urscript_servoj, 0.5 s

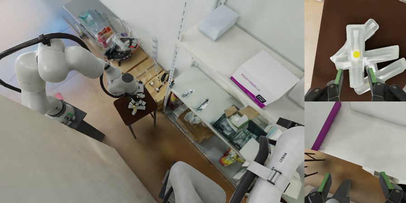R joints -6 -48 -21 -130 -3 110 -22, 351 -675 1318, 47 2 -88, 1 -100 -2, 91. L joints -44 30 -4 -132 6 162 -40, 343 93 753, 0 0 -100, -18 -98 0, 52. Camera -24 -264 1938, 33 17 -93, 46 -89 0
servoj([-0.1086, -0.8360, -0.3595, -2.2629, -0.0525, 1.9136, -0.3859]) # right
rq_move(0) # right
servoj([-0.7635, 0.5239, -0.0620, -2.3045, 0.1041, 2.8238, -0.7015]) # left
rq_move(109) # left

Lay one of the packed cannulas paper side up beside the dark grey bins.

servoj([-0.1105, -0.7518, -0.2843, -2.0896, 0.0343, 1.5985, -0.1683]) # right
rq_move(21) # right
servoj([-0.7647, 0.5313, -0.0608, -2.2941, 0.1042, 2.8229, -0.7011]) # left
rq_move(108) # left
